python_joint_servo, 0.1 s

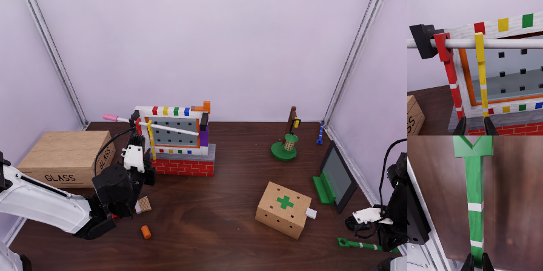R joints -26 85 47 -68 5 -108, 134 -483 48, -29 5 -96, 95 -14 -29, 10. L joints -54 94 30 64 -49 9, 330 165 196, 100 -9 1, -9 -98 -15, 19. Camera -158 -20 663, 77 2 -64, 2 -100 -1
right.servo_j([-0.456, 1.486, 0.813, -1.189, 0.079, -1.877])
right.gripper.move(0.010)
left.servo_j([-0.937, 1.639, 0.526, 1.125, -0.847, 0.163])
left.gripper.move(0.019)

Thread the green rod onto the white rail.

right.servo_j([-0.455, 1.467, 0.846, -1.215, 0.077, -1.875])
right.gripper.move(0.000)
